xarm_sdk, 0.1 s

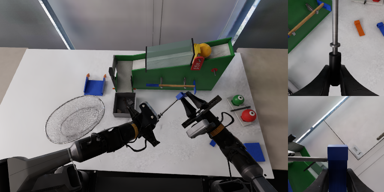R 281 -118 337, 73 67 15, 35 -56 75, 23. L 222 -10 244, 52 -54 -66, -78 -62 -10, 14. Camera 3 0 875, 46 5 -89, 6 -100 -2
right.set_servo_cartesian([280.9, -117.7, 337.1, 78.5, -39.7, 139.8])
right.set_gripper_position(198)
left.set_servo_cartesian([222.5, -10.2, 243.9, -171.7, -48.1, -57.6])
left.set_gripper_position(118)

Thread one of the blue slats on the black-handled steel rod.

right.set_servo_cartesian([282.9, -121.3, 340.2, 79.6, -39.9, 139.0])
right.set_gripper_position(102)
left.set_servo_cartesian([222.4, -11.7, 246.2, -172.1, -48.9, -57.3])
left.set_gripper_position(0)
